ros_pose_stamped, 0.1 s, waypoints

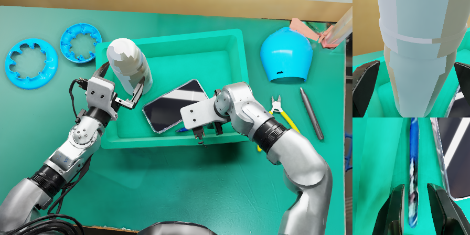R 315 -33 51, -9 28 -96, 95 31 0, 22. L 393 159 150, 90 -36 -23, -37 -93 0, 81. Camera 156 2 865, 20 5 -98, 5 -100 -4
right_pose: {position: {x: 0.3149, y: -0.0330, z: 0.0515}, orientation: {x: -0.583, y: -0.799, z: -0.087, w: 0.119}}
right_gripper: {position: 0.0225}
left_pose: {position: {x: 0.3930, y: 0.1586, z: 0.1502}, orientation: {x: 0.768, y: -0.151, z: 0.611, w: 0.117}}
left_gripper: {position: 0.0805}

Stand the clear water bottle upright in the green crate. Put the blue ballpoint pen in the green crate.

right_pose: {position: {x: 0.3124, y: -0.0332, z: 0.0702}, orientation: {x: -0.581, y: -0.799, z: -0.088, w: 0.127}}
right_gripper: {position: 0.0230}
left_pose: {position: {x: 0.3790, y: 0.1625, z: 0.1577}, orientation: {x: 0.764, y: -0.143, z: 0.617, w: 0.119}}
left_gripper: {position: 0.0818}
